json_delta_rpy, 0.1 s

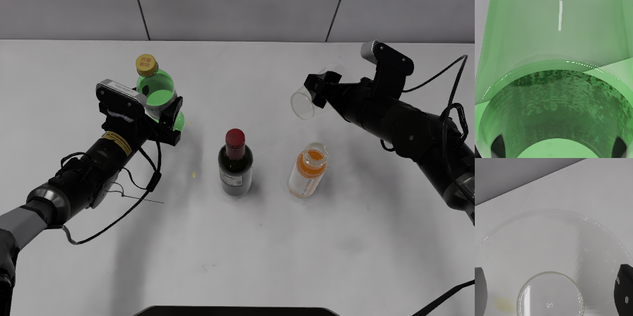R 459 -133 213, 66 39 -64, -4 -83 -55, 71. L 464 152 165, 85 -39 -35, -42 -91 -1, 58. Camera 92 10 858, 35 1 -94, 2 -100 0

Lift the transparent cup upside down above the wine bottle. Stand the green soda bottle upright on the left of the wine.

{"right": {"position": {"x": -7.5, "y": 3.5, "z": 8.4}, "rotation": {"roll": 3.2, "pitch": 1.2, "yaw": -2.1}, "grip": 0.67}, "left": {"position": {"x": -12.2, "y": -1.4, "z": -0.6}, "rotation": {"roll": 0.0, "pitch": 0.1, "yaw": -1.5}, "grip": 0.56}}
